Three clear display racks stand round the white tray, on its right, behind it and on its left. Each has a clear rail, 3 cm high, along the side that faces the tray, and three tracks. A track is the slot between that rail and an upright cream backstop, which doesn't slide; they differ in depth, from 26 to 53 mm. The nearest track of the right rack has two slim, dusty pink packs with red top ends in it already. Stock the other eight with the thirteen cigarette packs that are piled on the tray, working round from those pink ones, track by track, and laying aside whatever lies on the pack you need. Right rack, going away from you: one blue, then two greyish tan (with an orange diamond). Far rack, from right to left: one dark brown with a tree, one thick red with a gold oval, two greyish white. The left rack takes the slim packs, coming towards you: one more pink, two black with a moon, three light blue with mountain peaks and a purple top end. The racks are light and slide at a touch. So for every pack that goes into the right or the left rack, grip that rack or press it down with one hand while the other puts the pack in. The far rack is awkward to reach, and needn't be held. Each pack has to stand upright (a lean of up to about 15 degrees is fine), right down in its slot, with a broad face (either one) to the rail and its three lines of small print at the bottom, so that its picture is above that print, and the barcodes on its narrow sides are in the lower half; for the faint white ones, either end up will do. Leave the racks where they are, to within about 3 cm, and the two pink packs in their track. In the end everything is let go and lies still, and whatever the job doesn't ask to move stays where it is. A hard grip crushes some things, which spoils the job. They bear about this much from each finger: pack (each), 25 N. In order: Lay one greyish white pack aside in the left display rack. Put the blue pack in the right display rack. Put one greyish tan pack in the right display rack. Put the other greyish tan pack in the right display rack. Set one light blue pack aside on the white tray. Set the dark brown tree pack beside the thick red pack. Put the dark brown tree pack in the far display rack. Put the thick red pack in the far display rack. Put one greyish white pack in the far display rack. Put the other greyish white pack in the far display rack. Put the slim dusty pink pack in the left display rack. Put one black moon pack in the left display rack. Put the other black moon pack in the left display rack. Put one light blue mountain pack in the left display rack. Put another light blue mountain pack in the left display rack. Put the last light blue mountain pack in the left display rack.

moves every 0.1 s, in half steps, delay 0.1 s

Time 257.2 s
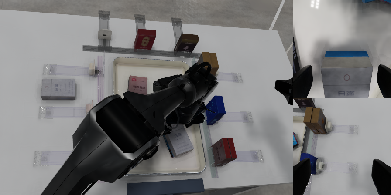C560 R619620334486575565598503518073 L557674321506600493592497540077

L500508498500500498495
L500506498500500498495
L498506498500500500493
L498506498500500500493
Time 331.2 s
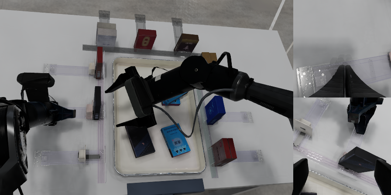C560 R511650322431571485452470583079 L479678331530582548595469492000

R515512474534468480500 L500516482494502503500
R517516474532468480500 L498514482494500503500
R521520474532468480500 L500516482494502503500
R523520476532468480500 L500516482494502503500
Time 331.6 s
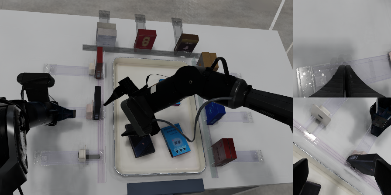C560 R513653316442580486434464566079 L479678331530582548595469492000

R527524477533468478500 L500514482494502503500
R529524479533466478500 L500516482492500503500
R530526481531466475500 L500516482492500501500
R532524483531466477500 L498514482494500501500
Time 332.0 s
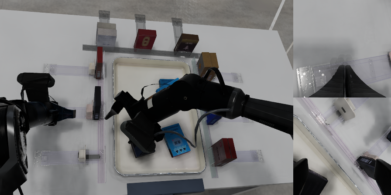C560 R516657311455589490420464547079 L479678331530582548595470492000

R534522486531466477500 L498516482494500503500
R536520486533466478500 L500514482494502503500
R536518488533466478500 L500516482494502503500
R537516490533466478500 L500516482492502503500
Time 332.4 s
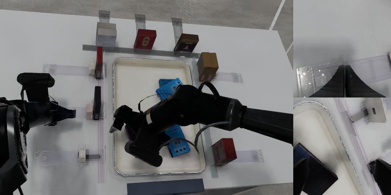C560 R520662307468595496408470526079 L479678331530582548595470492000

R537516494531466477500 L500516482492502503500
R537514496531466477500 L500514482494500501500
R536512498533466478500 L500516480494500503500
R538510498533464478500 L500516482494502503500
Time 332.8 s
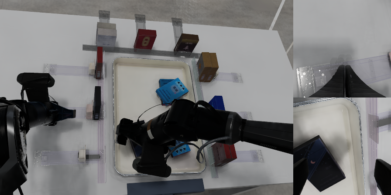C560 R525665304479598507402479503079 L479678331530582548595469492000

R538510500532464480500 L500516482494502503500
R536512504531466479500 L498514482492500503500
R532512506530468481500 L500514482492502503500
R521506506523476489500 L500514482494500501500
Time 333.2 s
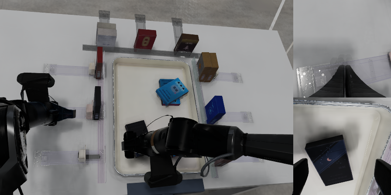C560 R531668302489598519402493480079 L479678331530582548595469492000

R513508508517484494500 L500516482494502503500
R507508509512488497500 L500516482494502503500
R503510508510490497500 L500516482494502503500
R503514508508490499500 L500514482494502503500
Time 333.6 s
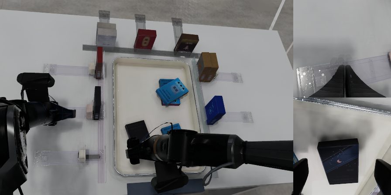C560 R535670302493596526404500471079 L479678331530582548595469492000

R503516508508490499500 L500516482494502503500
R503520506508490497500 L500516482494500503500
R501516506506492497500 L500514482494502503500
R500510504504494498500 L500516482494500503500
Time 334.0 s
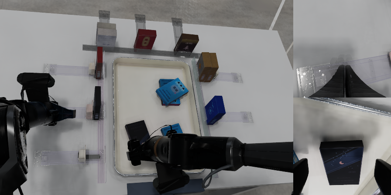C560 R535672303493596529406503467079 L479678331530582548595470492000

R500506502 L498516482492500501500
R500506502 L498516482492500503500
R500506502 L498514482492500503500
R498504504 L500516482492502501500
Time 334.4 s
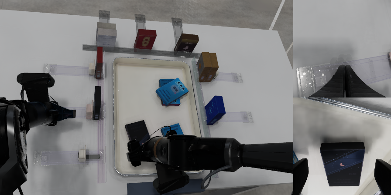C560 R536673303493595529406503466079 L479678331530582548595469492000

R498504502 L500516482494502503500
L500516480494502503500
L500516480494502503500
L500516482494502503500
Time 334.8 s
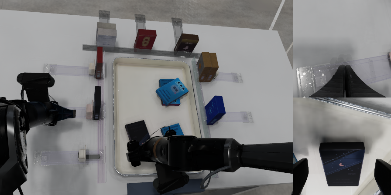C560 R535673303492595530406503465079 L479678331530582548595469492000

L500516482494502503500
L500516482492502503500
L500516482492500501500
L500514482494500501500
